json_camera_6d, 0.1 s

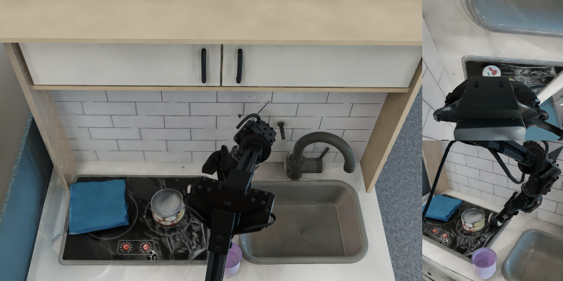R 1 79 980, -55 56 63, 11 79 -61, 49. Camera 945, 0 -61 -79
{"arm": {"position": [0.001, 0.079, 0.980], "rotation": [0.831, 0.266, 0.489, 0.106, 0.787, -0.608], "gripper": 0.049}}

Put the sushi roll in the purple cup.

{"arm": {"position": [-0.002, 0.078, 0.982], "rotation": [0.830, 0.264, 0.491, 0.109, 0.787, -0.608], "gripper": 0.049}}
